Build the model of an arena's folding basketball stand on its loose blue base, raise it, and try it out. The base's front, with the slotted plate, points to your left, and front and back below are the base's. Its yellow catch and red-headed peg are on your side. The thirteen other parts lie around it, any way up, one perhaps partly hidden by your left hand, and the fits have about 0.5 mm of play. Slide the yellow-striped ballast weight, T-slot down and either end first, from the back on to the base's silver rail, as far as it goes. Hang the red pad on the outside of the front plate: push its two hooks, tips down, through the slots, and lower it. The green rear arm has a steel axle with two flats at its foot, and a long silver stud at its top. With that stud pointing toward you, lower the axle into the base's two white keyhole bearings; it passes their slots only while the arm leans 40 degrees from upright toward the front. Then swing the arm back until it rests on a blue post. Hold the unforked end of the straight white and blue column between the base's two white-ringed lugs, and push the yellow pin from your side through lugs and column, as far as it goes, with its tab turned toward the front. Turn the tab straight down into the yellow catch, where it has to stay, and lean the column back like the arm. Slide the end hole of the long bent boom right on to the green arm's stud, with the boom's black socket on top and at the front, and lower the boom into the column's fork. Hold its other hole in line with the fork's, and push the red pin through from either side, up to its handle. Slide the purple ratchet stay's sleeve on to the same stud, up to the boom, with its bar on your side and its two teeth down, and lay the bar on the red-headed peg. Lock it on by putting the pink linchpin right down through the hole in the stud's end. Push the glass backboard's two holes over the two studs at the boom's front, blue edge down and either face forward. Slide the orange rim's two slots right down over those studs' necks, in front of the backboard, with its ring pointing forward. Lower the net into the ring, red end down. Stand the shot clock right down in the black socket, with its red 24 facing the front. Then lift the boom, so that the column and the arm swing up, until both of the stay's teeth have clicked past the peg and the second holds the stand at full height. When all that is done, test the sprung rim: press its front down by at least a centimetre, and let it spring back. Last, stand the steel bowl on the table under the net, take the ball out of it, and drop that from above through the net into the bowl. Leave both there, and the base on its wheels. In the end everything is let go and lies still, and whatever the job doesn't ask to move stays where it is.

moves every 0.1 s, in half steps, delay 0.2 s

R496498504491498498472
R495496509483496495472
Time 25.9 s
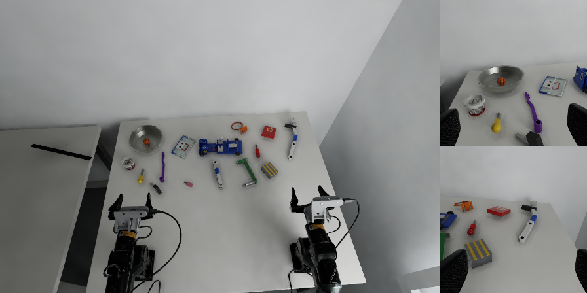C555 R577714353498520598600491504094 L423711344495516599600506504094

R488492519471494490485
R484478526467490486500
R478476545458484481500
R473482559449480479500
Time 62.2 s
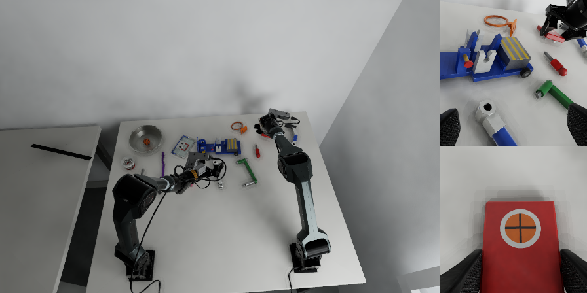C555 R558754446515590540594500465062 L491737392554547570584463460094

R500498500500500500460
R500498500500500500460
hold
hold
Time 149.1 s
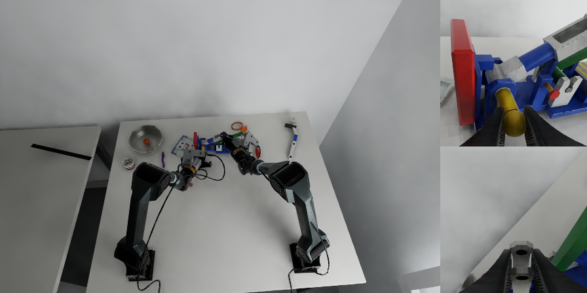C555 R501730427458529586555583499020 L479747414535532588593481470019

L496498499501496496490
L496498499501496496490
hold
hold
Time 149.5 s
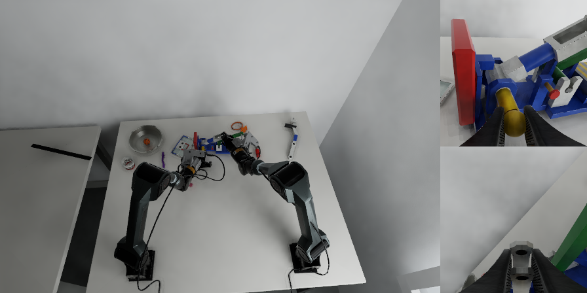C555 R501730427457528586554584500020 L479747414535532588593480470019

hold
hold
hold
hold
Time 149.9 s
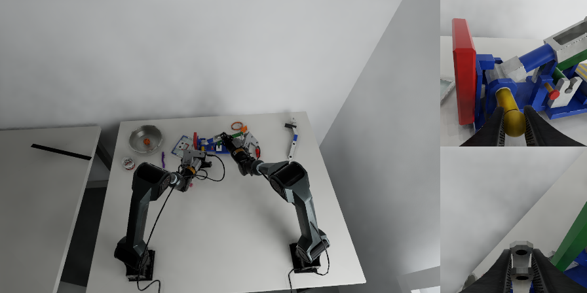C555 R501730427457527586554584500020 L479747414534531588593479471019

R501498501500500500514 L499498501500500500520
R501500501500500500510 L500500500500500500520
R501500501500500500508 L500500500500500500516
hold
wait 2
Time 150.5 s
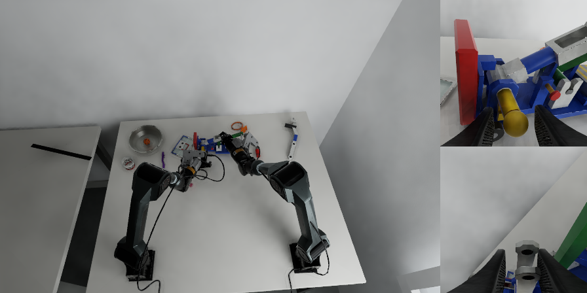C555 R500730427457527586554584500030 L479747414534531589594479471037

R510496482 L495496482
R519490464 L487490464
R547474472493506496500 L499464453504506504500
R567454488485510492500 L515434457513514506500
R593434514473514489500 L538420473518520510500
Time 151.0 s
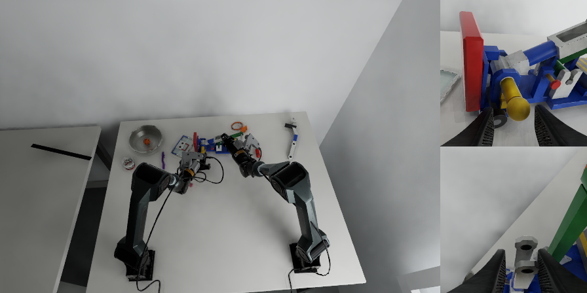C555 R503730423457529586555584499030 L477747409534533588594479472037

R616430529462518485500 L554422484519524515500
R635452536456514474500 L565448494511524512500
R643474535453508463500 L566472498500522508500
R649516532454500453500 L561488501495518506500
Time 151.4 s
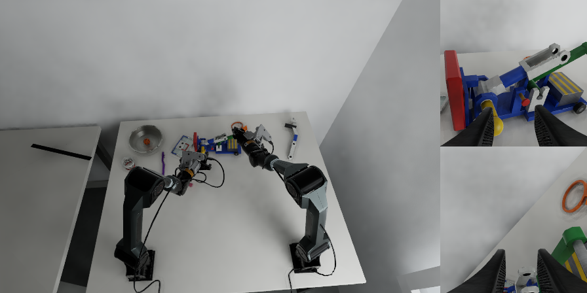C555 R516719427466541584559580485030 L481736407540527588592484463037

R650548531455496446500 L555494501492516503500
R647572525457492443500 L538496502494510500500
R644592520456490444500 L523494502497506500500
R646598508456490447500 L514496499
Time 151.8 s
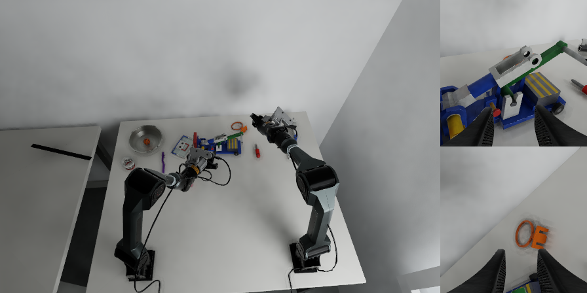C555 R543719436481566573577556469030 L490735407547531583588485455037

R647592501456490450500 L511498499
R641582490458492457500 L511496499
R634574483457494461500 L510496501
R616562476462496468500 L508496500
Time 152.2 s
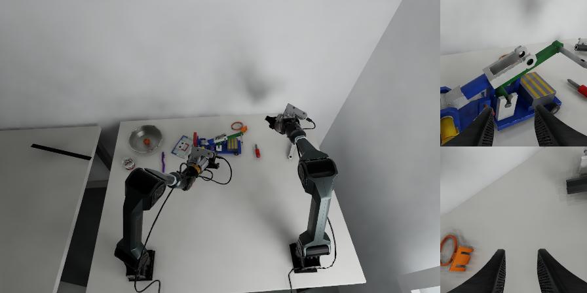C555 R567732440498581559590527466030 L491735407547531582588485455037

R601552472465498473500 L506498500
R579544469468498479500
R566540468471498484500
R545542474477500490500
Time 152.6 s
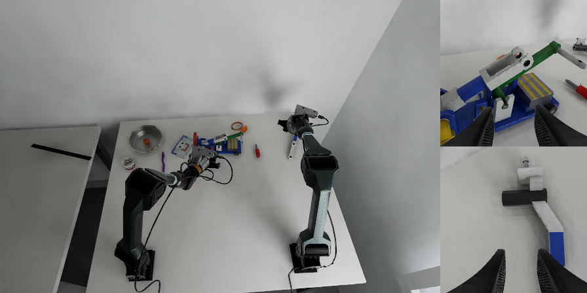C555 R584740440510587548594508466030 L492734407548531582588485454037

R530544481480500495500
R516534479483502498500
R509522478486502498500
R504512474487502499500
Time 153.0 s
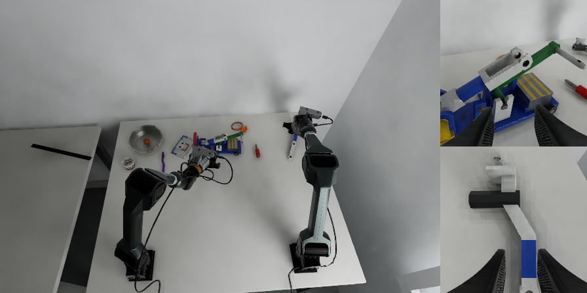C555 R589745440513589544594502467030 L492734407548531582588485454037

R504508474487502499500
R504510474487502499500
R504510474487502499500
R504508477489502501500
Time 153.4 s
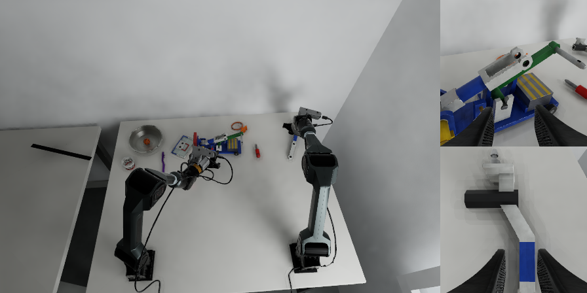C555 R589745440513589543594502467030 L492734407548531582588485454037

R502506483492502500500
R502502489
R501500496
hold
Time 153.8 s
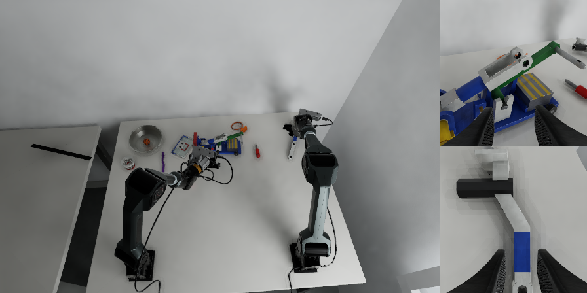C555 R590746437514591538594500466030 L492734407548531582588485454037

hold
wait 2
R502508504501500501504
R502518510
R504526514
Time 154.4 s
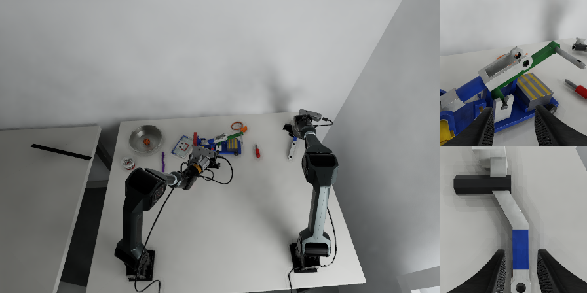C555 R590746437514592538594500466031 L492734407548531582588485454037

R504534517
R502526515
R499524516
R499520516
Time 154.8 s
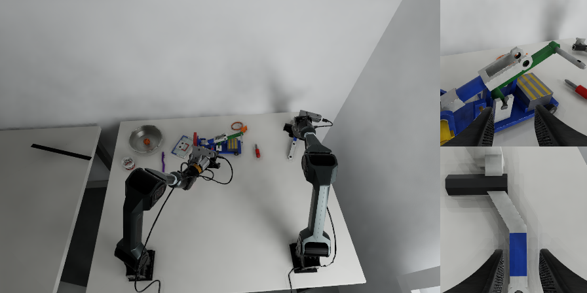C555 R591750438514592537594500465033 L492734407548531582588485454037

R500518518
R501520517
R501520517
R499520516
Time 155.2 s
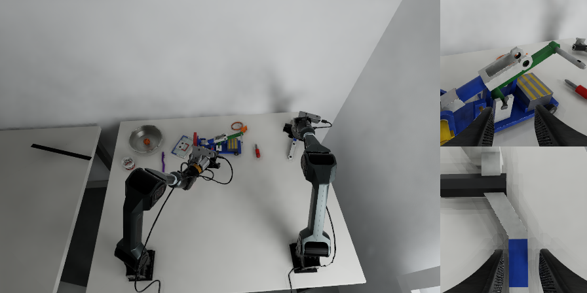C555 R591753439514592537594500465033 L492734407548531582588485454037

R499516513
R498510511
R499504510
R498502509
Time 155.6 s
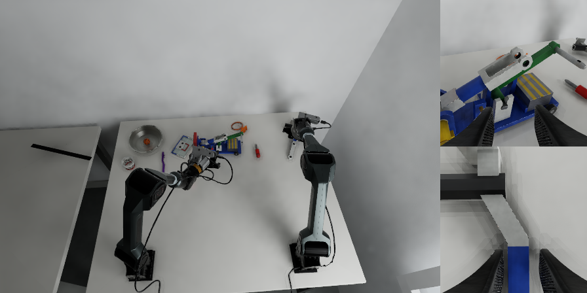C555 R592755440514592537594500465033 L492734407548531582588485454037

R498502509
R498502509
R499502507
R499502504
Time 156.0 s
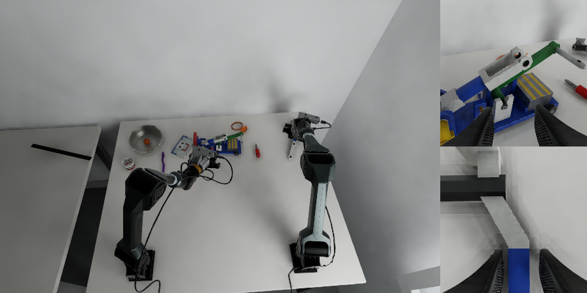C555 R592755440514592537594500466033 L492734407548531582588485454037

hold
hold
R500500500500502500467
R500500500500502500467
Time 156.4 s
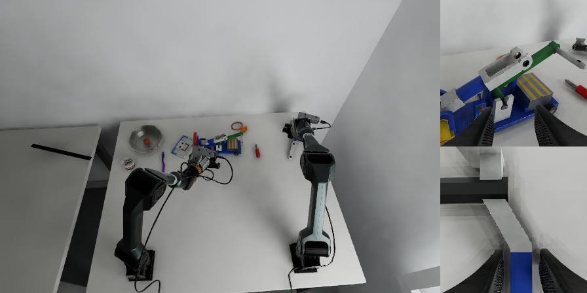C555 R591756441514591538594500466033 L492734407548531582588485454037

R500500500500502500481
R500500500500500500485
R500500500500500500485
R500500500499500499485
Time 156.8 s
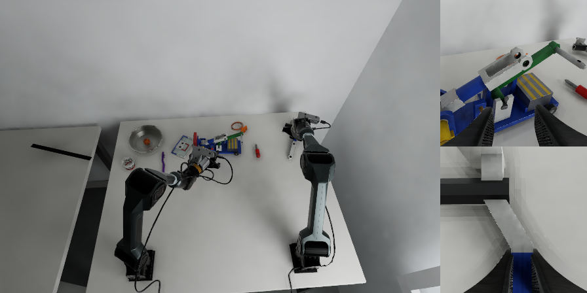C555 R591756441514591538594501465016 L492734407548531582588485454037

hold
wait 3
R497480497 L501488501507504504500
R496458496 L504476504515510508500
R472448486496484504490 L509460508523516513500
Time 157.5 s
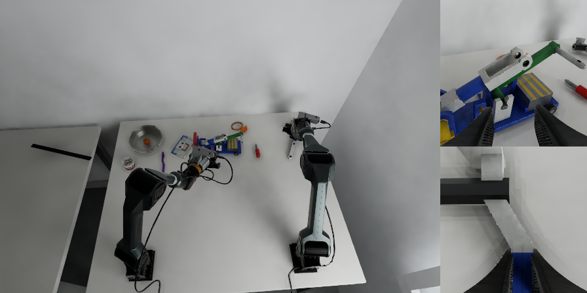C555 R592756441514591538594500465016 L492734407548531582588486454037

R448440477495470509490 L512444511532520515500
R415438466495450514490 L512426514542522519500
R393446455494440519490 L512416514549526523500
R378450447497432521490 L513410509554528527500
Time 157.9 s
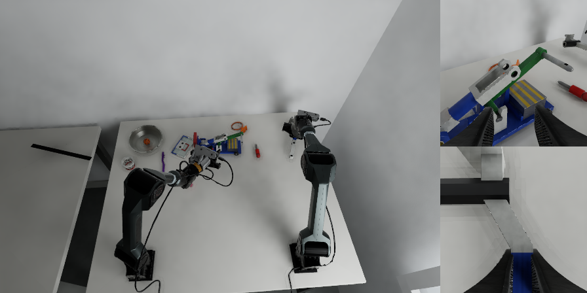C555 R587749438507593536597502476016 L494729408555525580582500443037

R368450446500430524490 L513408504558528528500
R368444446506430527490 L513410498558528528500
R368440446510432528490 L511412494558528528500
R368434446516434530490 L508418491557526527500
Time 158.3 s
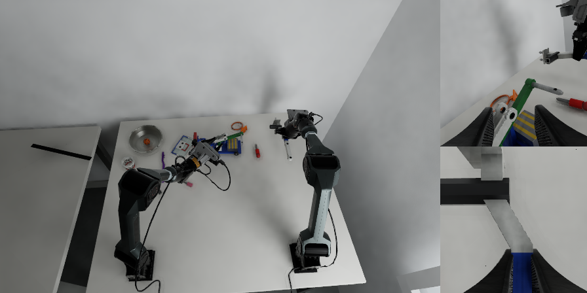C555 R572742431487593534599511509016 L497718409565514575570527434037

R368430443519434533490 L506420487558524525500
R370424442524436536490 L505426483558524525500
R371418443526438537490 L503428481558522525500
R374412443530442538490 L500434479557522527500
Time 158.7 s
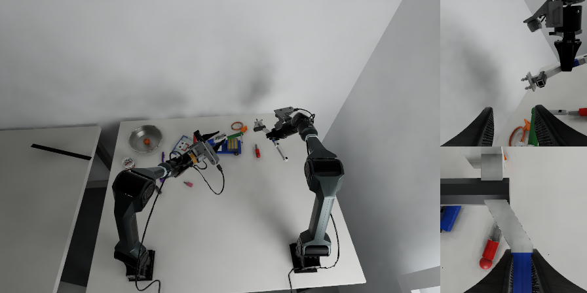C555 R552730423461586533585520549016 L500705407577502563549561438037

R377408440535444539490 L497438476557520527500
R385406439536448541490 L494446473555520525500
R392406443536452541490 L493452472555520525500
R407414451530460538490 L490460475551518521500
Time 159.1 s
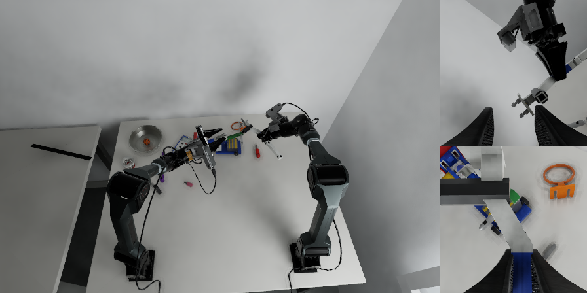C555 R538718416440573533563517576016 L501696402587498549527586456037

R418422456527468535490 L489468476546514520500
R431434460520474534490 L488474484538510515500
R440440462517478532490 L488480489532506513500
R446446467513482530490 L489484498523504510500
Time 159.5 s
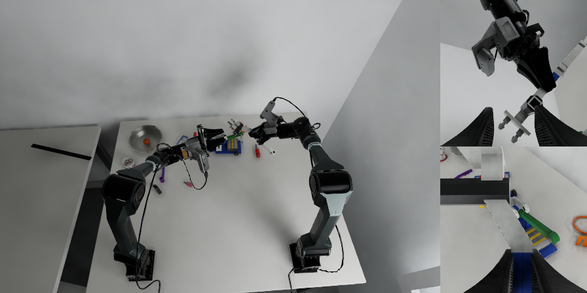C555 R528707411428560534547505588016 L501690396594498535509598481037

R452450470509484529490 L492486503519502506500
R459462477503488527490 L502488513510498501500
R464472481497490524490 L514488518504496496500
R469478483494492524490 L508490521497492492500
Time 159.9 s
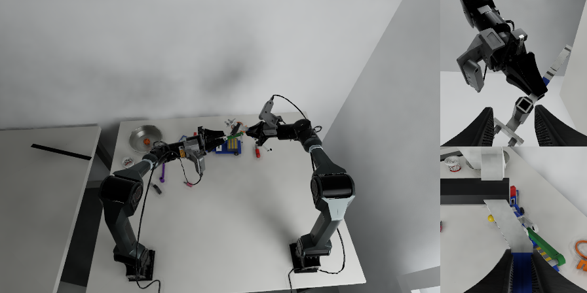C555 R526702409424554535541498591016 L501689393596502528499600495037

R469482483491494525490 L504498522494490492500
R469480483491494525490 L497506524490488493500
R469482483491494525490 L493506526490488493500
R475482489493496520490 L491506527488488492500
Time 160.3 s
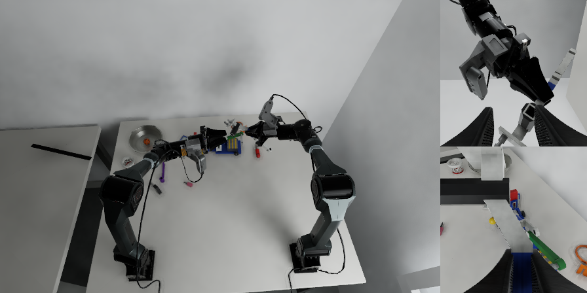C555 R525702408423553535540498592016 L503687393597501526499600499037

R481484494497498516490 L491506527488488492500
R487490499496500510490 L491506527490488493500
R493494502496500507490 L493506523491490495500
L495506514493494496500
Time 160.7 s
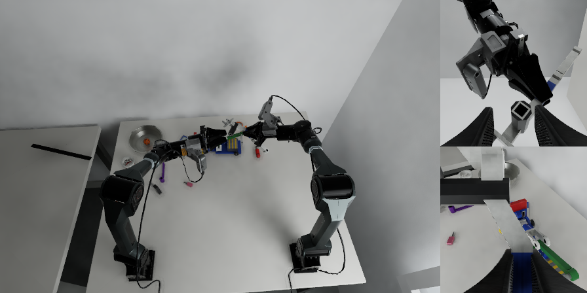C555 R522699406418548532538503592016 L503687394596500529501600498037

L497504506
hold
hold
hold
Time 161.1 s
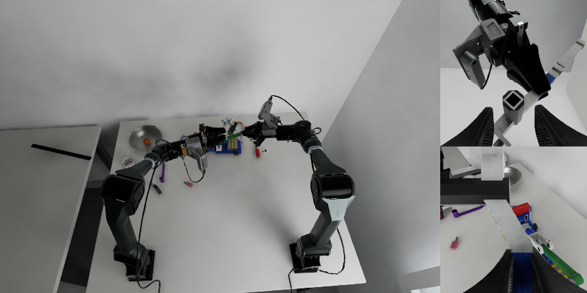C555 R521699406417547531538505592016 L502687396595499531503600495037

hold
hold
hold
hold
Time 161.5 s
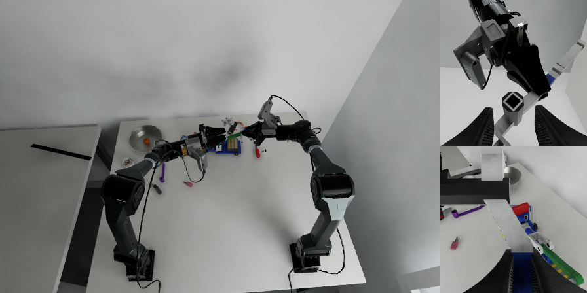C555 R521699406417547531538505592016 L502687396595499531503600494037

hold
L516498503
L529498507497500500500
L537496512
L540492515
L538490515
L532490513
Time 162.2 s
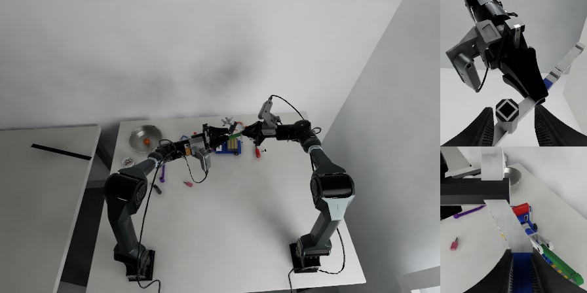C555 R521699406417547531538505592016 L507689397595500531502600492037

L526488510
L520488507
L514486505
L509486502
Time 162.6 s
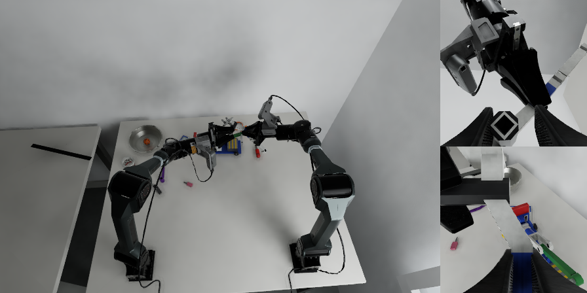C555 R521699406417547531538505592016 L511689399595501531502600492037

L506486503
L504486501
L504486501
L504486501
L503488500
